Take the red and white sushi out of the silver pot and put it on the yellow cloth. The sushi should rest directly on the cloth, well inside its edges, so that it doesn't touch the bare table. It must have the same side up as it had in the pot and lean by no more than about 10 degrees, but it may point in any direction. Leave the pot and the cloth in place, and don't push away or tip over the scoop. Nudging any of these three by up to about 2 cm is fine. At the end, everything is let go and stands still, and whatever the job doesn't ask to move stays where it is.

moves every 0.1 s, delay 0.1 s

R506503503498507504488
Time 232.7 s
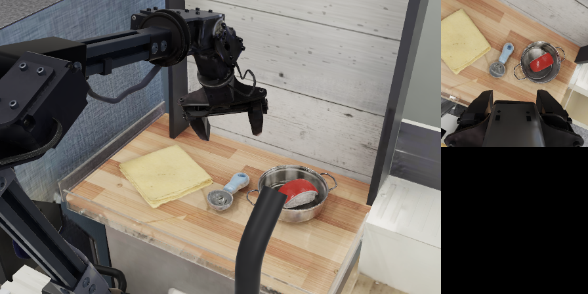C536 R505597384520594529402519507056

R514505505497516508489
R521510508496519509494
R525512509495520510500
R527513510494520510500
R527514510494520509500
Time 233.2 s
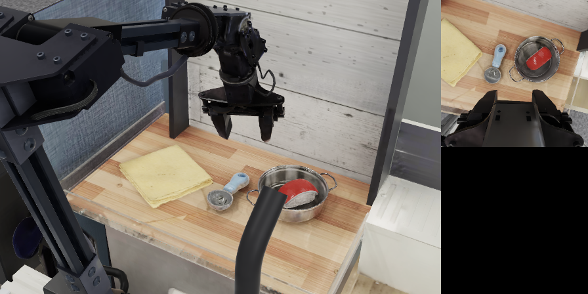C536 R511601387515597520404509527045

R526515509494521508500
R526516509494521508500
R526515509494520507500
R526517508494520506500
R525519508493521506500
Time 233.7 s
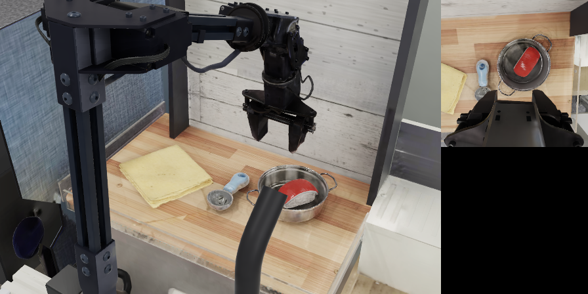C536 R521608393506600506417501556045

R523520506493520506500
R516513503496513503500
R511514500498512501500
R510515500499515500500
R509516500500514500500
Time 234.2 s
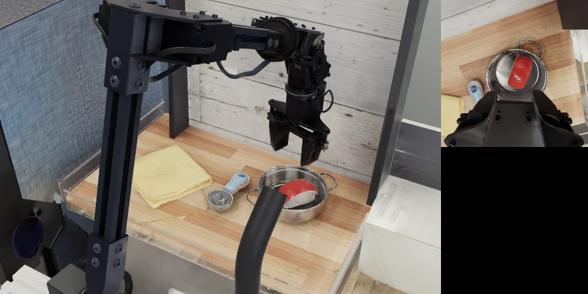C536 R525616395498600497434501575045

R508509499500508499500
R507507498500508499500
R506508498500509500500
R506509498500509500500
R506508498500508500500
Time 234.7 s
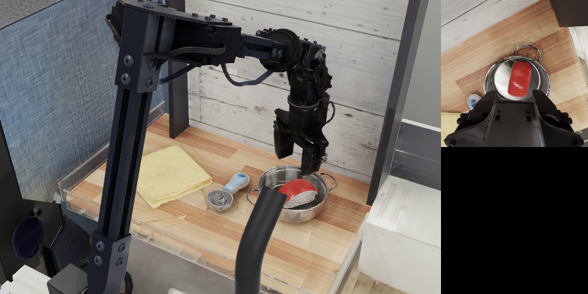C536 R527621396499600498444501583045

R505509497500507500500
R505509497500508500500
R505509496500508500500
R505505497500506500500
R505502497500504500500
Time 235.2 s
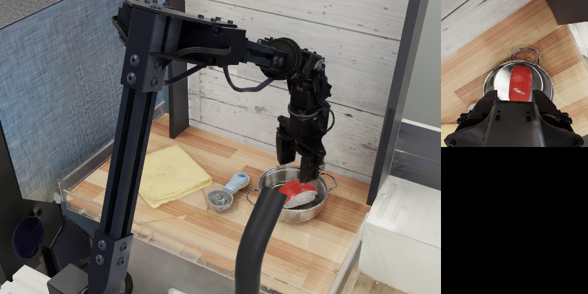C536 R527624397499600499451501587045

R505502497
R504501496500503500500
R505501497
R505501497
R503501498
R502500499
hold
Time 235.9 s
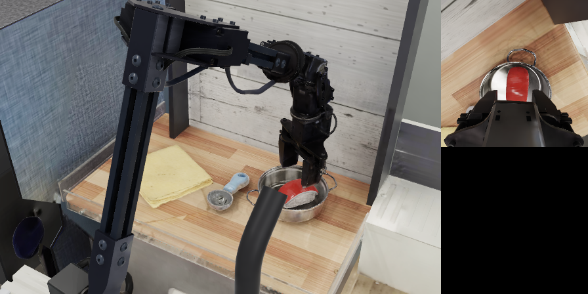C536 R528625396499600499453501588045

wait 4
R500513499
R500525499
R499526497
R499520498
R499511500
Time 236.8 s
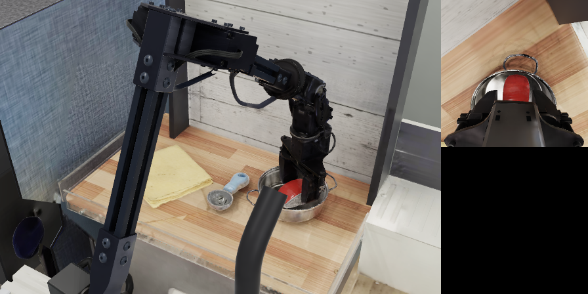C536 R529632396500600499454501589045

R500507499
R500504499499500500495
R499502500499500500495
R499501500500500501492
R500499501500499500492
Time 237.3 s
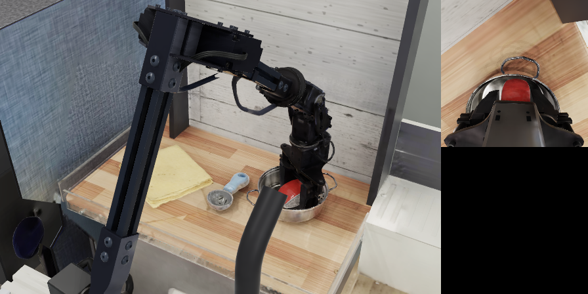C536 R529635395499600498455501589040

R499500500500499500492
R500499501500500500492
R500500500500500500492
R499500500500499500492
R500499500500500500495
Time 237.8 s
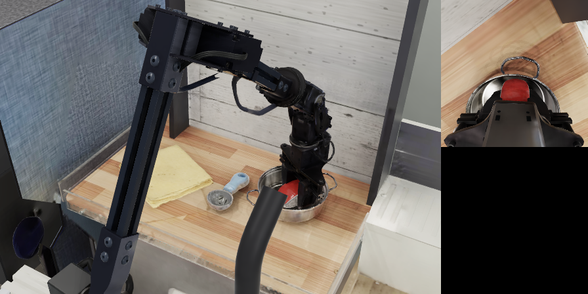C536 R529635395499600498455501589029

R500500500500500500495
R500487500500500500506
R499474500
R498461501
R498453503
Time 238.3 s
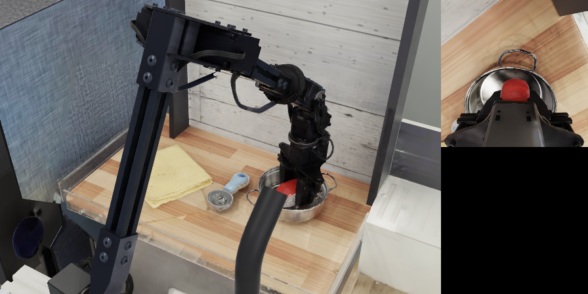C536 R527632394497600495455503589029

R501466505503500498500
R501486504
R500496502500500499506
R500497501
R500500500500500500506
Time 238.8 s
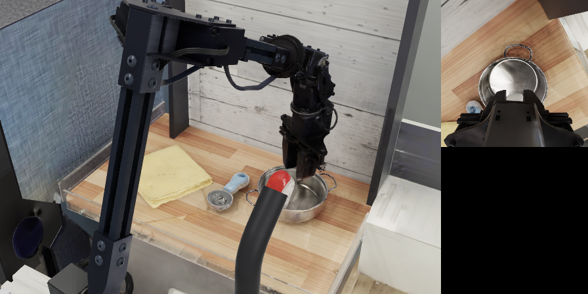C536 R527622395498600497455502589023

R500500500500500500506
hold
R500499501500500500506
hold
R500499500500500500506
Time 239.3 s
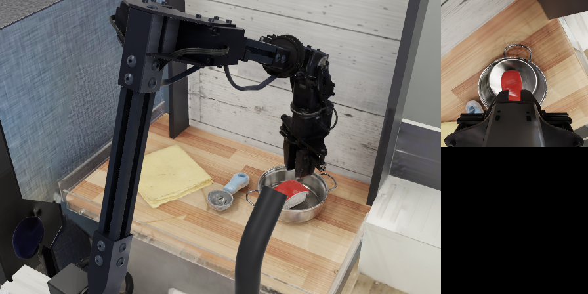C536 R527622395498600497455502589017

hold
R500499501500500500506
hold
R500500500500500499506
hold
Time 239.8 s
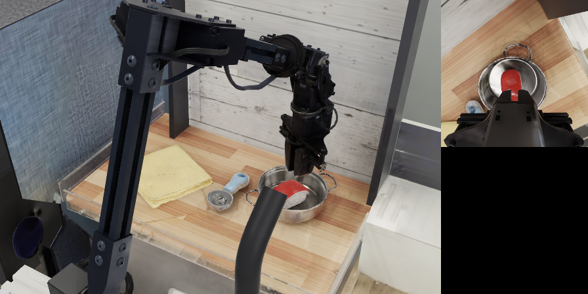C536 R527622394498600497455502589011

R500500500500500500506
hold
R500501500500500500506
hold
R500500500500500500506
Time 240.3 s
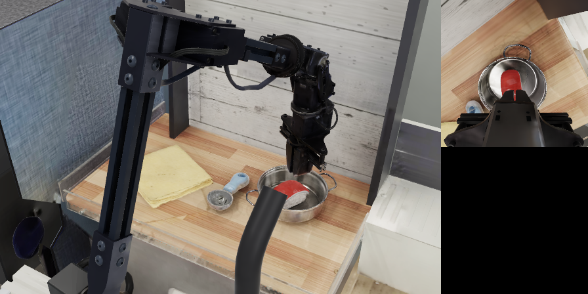C536 R527622394498600497455502589005

hold
R500500500500500500506
hold
R500500500500500500506
hold
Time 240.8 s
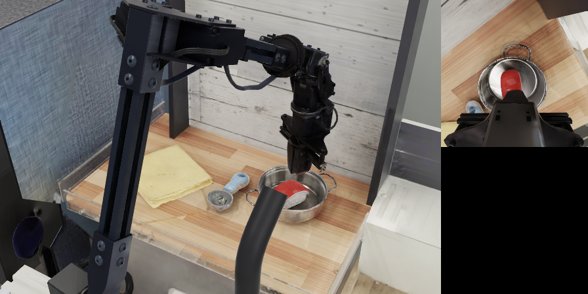C536 R527622394498600497455502589000

R500500500500500500506
R497502500500497500540
R493504499500495500540
R492506499500494500532
R492507500500493500512
R493506501501493500500
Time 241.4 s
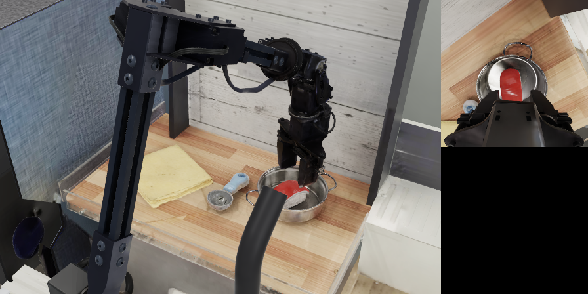C536 R526623394498600496452502588042

R494507501501494500500
R495506500500495500500
R496506500500495500500
R496508501500494500500
R497507500500495500500
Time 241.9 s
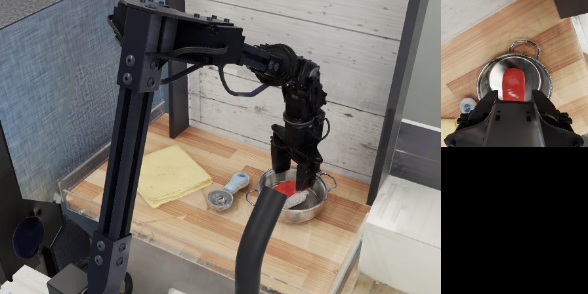C536 R526626394500600498445502583043

R496504499
R497503500
R497502500
R497501501
R497501501
R497502500
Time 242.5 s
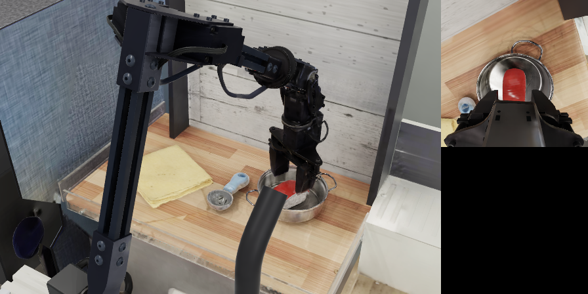C536 R525626394500600498443502582043

hold
hold
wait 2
R499507500
R500513499
R499513499
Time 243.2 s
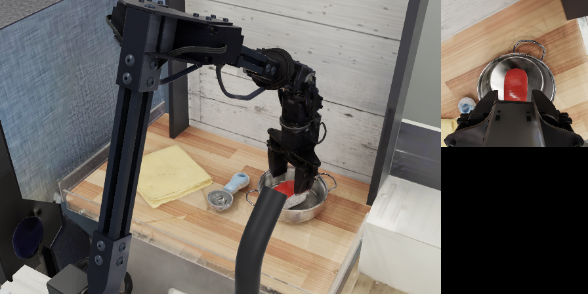C536 R525628395501600499442501581043

R498511499
R499509499
R500509500
R500509499
R499509499
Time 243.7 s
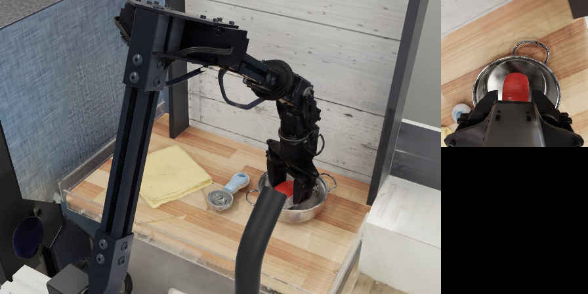C536 R525632394501600499442502581043

R499508500
R499507500
R499505499499501501495
R499502500500501501495
R499502499500501501492
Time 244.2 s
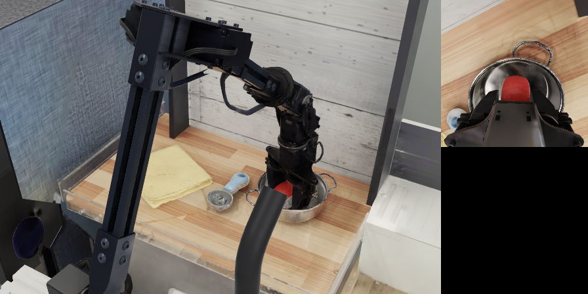C536 R525635394501600498442502581041

R500501500500500500492
R499502500499500500492
R500501500500501501492
R500501500500500501492
R500501499500500500492
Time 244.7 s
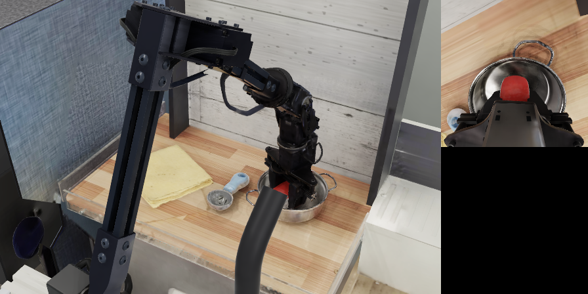C536 R525635394501600498442502581029

R500500500500500500495
R500500500500500500495
R500500500500501500506
hold
hold
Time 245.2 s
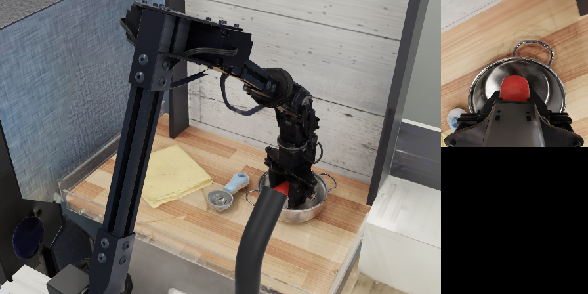C536 R525635394500600498442502581029

hold
R500493500
R500486500
R501476501
R501471500
R500464503
R500463504
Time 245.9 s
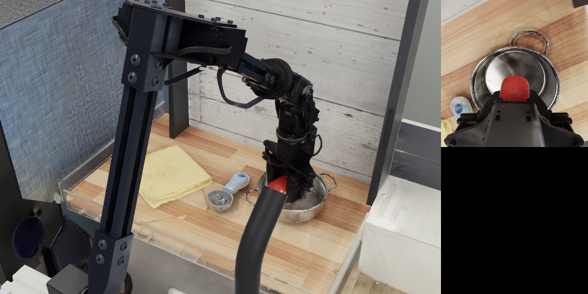C536 R523629393498600495442502581029

R499476503
R501487503
R500495502
R501495502
R501495502
R500495502
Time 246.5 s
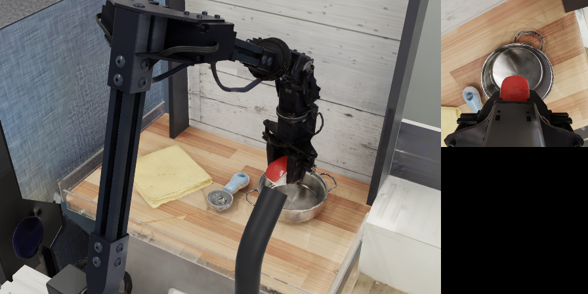C536 R523623393498600497442502581029

R500496501
R500497501
R501498501
hold
hold
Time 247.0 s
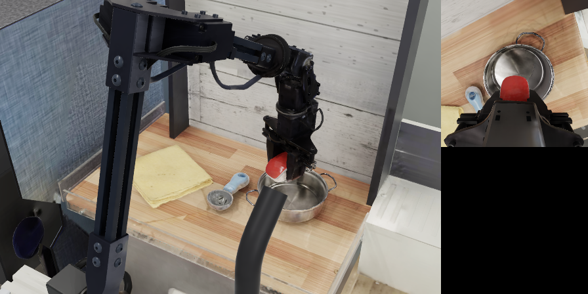C536 R523622394499600498442501581029

hold
R488499503
R475497508
R467497511
R463499511
R468500509
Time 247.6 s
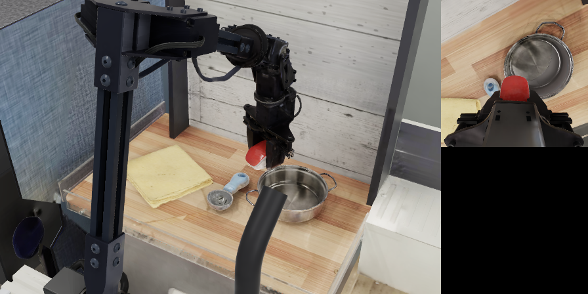C536 R514620399499600499443500582029

R468501509
R466502509
R469503507498497500500
R468503508
R466505509
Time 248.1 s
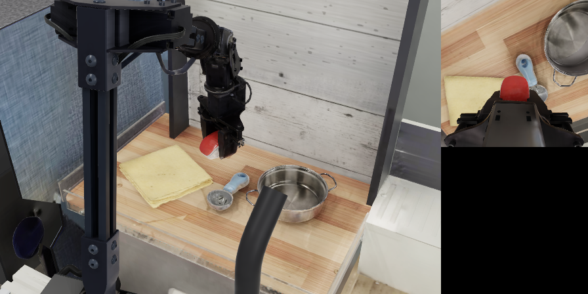C536 R499619404499600499443500582029

R469505508
R470510509
R469514510
R472515508
R480522507
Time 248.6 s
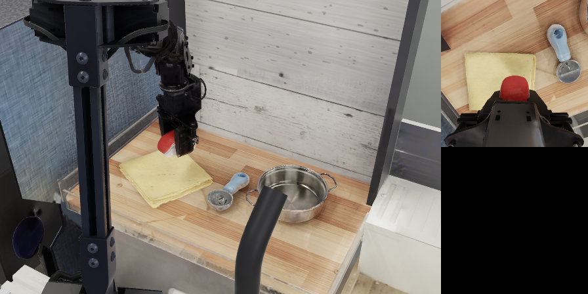C536 R484622407499600497442502582029

R487528506
R493529502
R497525499
R500517499
R500514498
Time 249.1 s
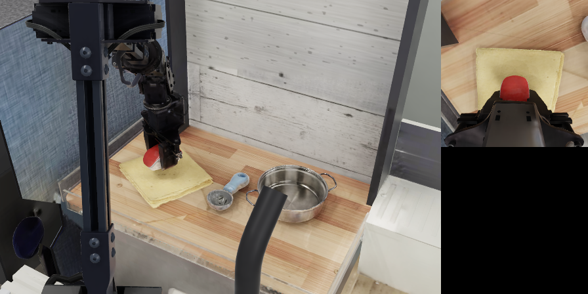C536 R479631411499600500441500581029

R500511498
R501509497
R501507496499500500520
R500506497499500500520
R501505497499500500512
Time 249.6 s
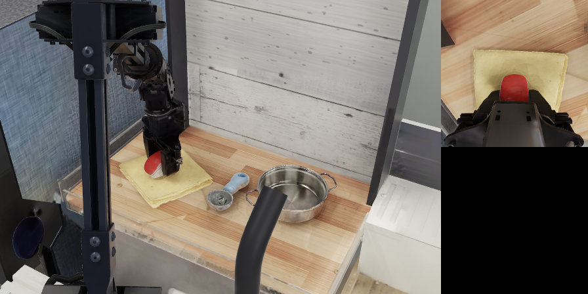C536 R479633411499600499441500581041

R501504497
R500504498
R500504498
R500488498
R501472499
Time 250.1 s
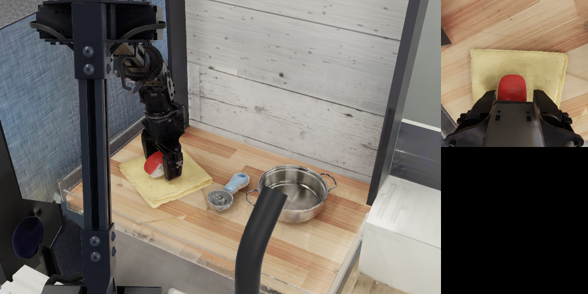C536 R479634410499600499441501581048

R500454501
R500443502
R501459506504500500500
R501483504503500500500
R501495501
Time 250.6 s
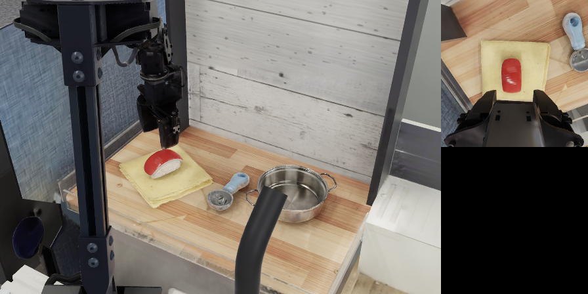C536 R478618409499600497442501581048

R501496501
R501497501
R501497501
R501497502
R501498501
hold
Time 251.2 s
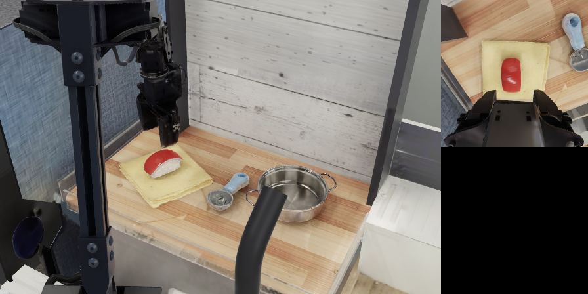C536 R478618409499600497442501581048

hold
hold
hold
hold
hold
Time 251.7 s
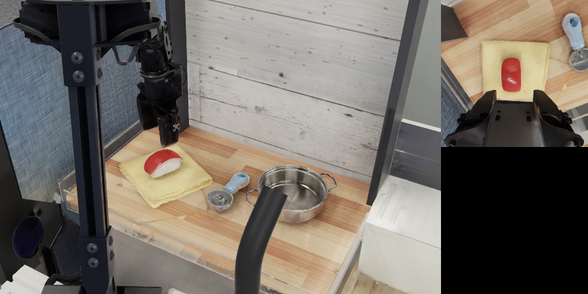C536 R478617409499600497442502581048

hold
hold
hold
hold
hold
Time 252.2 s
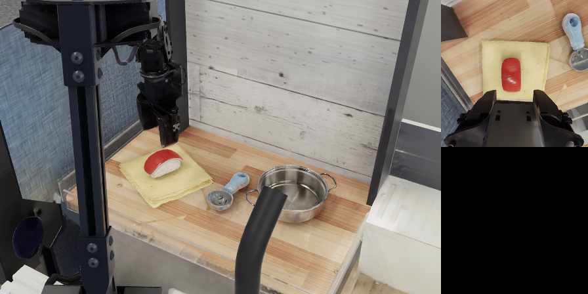C536 R478617409499600497442502581048

hold
hold
hold
hold
hold
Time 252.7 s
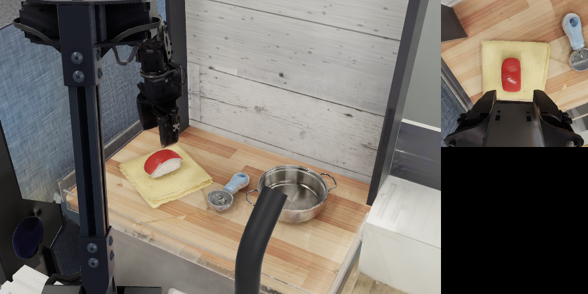C536 R478617409499600497442502581048

done
